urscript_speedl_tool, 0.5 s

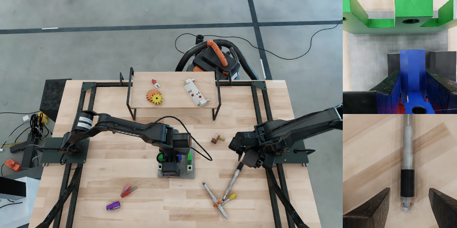R 303 980 228, -19 93 -31, -84 1 54, 41. L -6 958 245, 24 96 -11, -5 -10 -99, 24. Camera 1042, -2 90 43, 100 2 0

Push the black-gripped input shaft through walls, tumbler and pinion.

speedl(in_tool([0.000, 0.000, 0.000, 0.00, 0.00, 0.00]), a=5) # right
rq_move(127) # right
speedl(in_tool([-0.006, 0.001, -0.005, 0.06, 0.01, 0.01]), a=5) # left
rq_move(219) # left
